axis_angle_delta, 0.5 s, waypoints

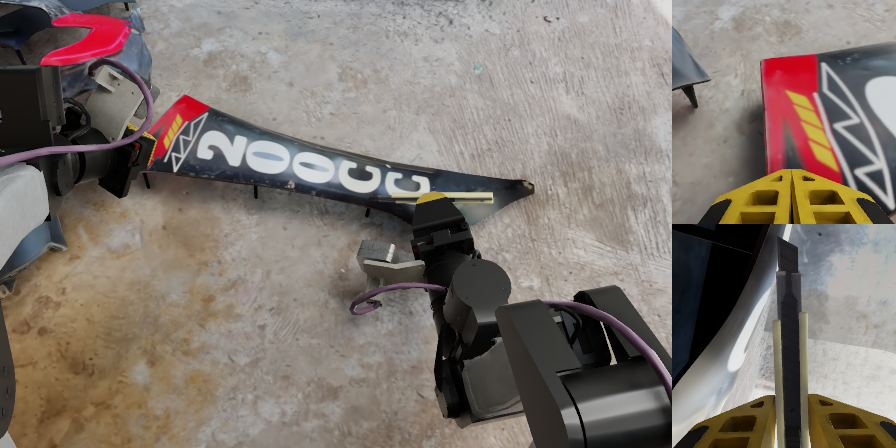R 380 -179 92, 98 8 -17, 14 29 95, 15. L 472 169 82, 58 -47 -67, -59 -81 5, 0. Camera 4 11 856, 42 -9 -91, -4 -100 8

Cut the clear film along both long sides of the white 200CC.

right position: 0.1 -2.2 1.7; rotation: -0.11 -0.82 -0.56 4.3; gripper: 0.0
left position: -1.4 0.4 -2.6; rotation: 0.29 0.93 0.22 6.1
